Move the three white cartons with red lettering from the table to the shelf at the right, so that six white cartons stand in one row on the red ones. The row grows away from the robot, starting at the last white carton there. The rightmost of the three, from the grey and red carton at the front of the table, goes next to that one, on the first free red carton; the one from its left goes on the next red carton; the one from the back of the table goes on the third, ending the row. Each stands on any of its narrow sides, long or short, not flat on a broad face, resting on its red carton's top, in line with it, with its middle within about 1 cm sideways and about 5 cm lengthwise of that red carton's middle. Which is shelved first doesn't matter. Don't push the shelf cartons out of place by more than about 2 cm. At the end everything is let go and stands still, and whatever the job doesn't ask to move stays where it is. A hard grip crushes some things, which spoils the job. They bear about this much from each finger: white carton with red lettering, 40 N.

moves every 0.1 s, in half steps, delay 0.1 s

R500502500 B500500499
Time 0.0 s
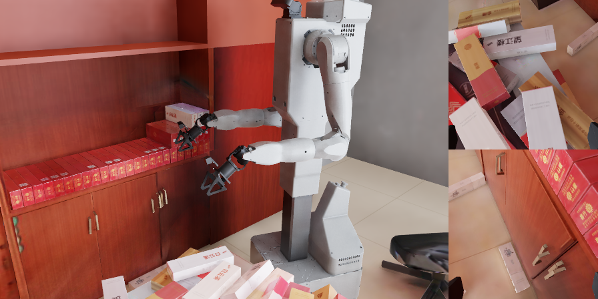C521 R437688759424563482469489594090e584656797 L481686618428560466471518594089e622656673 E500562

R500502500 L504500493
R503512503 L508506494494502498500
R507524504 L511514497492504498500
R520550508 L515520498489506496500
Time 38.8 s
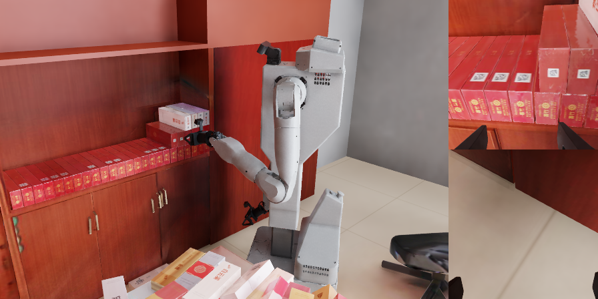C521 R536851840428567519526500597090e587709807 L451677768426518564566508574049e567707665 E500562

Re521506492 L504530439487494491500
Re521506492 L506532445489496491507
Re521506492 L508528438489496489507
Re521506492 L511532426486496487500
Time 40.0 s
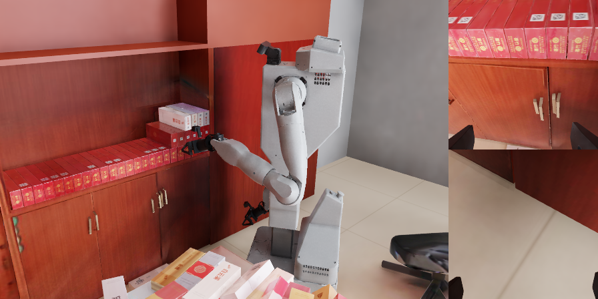C521 R536851840428567519526500597090e587709807 L452682732424538552560514578067e575698642 E500562

Re521506492 L503528437487496491500
Re521506492 L508528446489496491507
Re521506492 L510530437489496489507
Re521506492 L510532425486494487500e514458436
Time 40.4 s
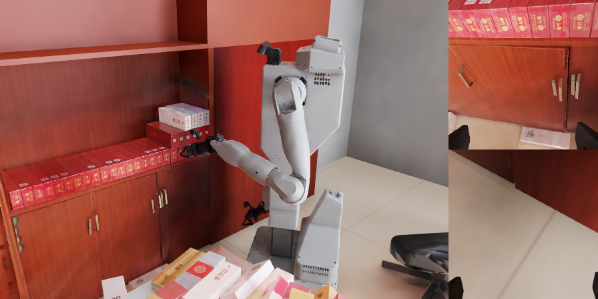C521 R536851840428567519526500597090e587709807 L452684719423544546558518579073e577693633 E500562

Re521506492 L506528438487494489500e503460441
Re521506492 L510528445487498489507
Re521506492 L509528433487496489507
Re521506492 L512532422486494487500
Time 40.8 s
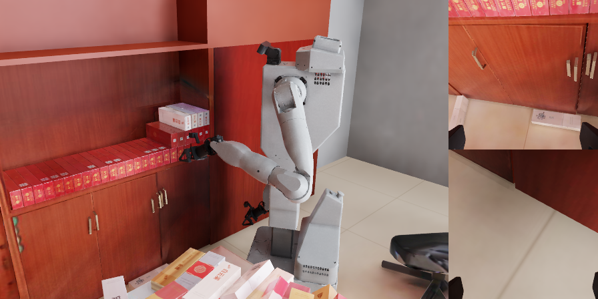C521 R536851840428567519526500597090e587709807 L452685707424550540556522580080e578685623 E500562

Re521506492 L511532443489496489500e509456450
Re521506492 L512534447489496489507e507452448
Re521506492 L511536433486496487507
Re521506492 L511536418484494488500
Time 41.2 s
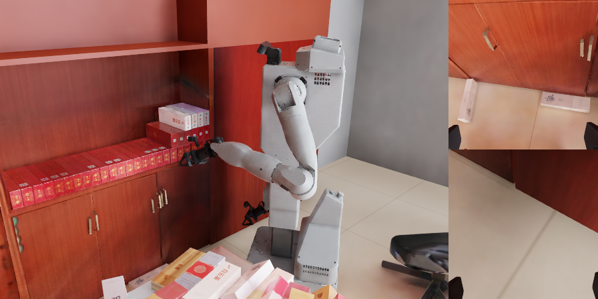C521 R536851840428567519525500597090e587709807 L453687697425556535555524580084e581679616 E500562

Re521506492 L511534443489494489500
Re521506492 L514538446489496489500e510452460
Re521506492 L515540436488494487500e513444455
Re521506492 L514542415484494486500
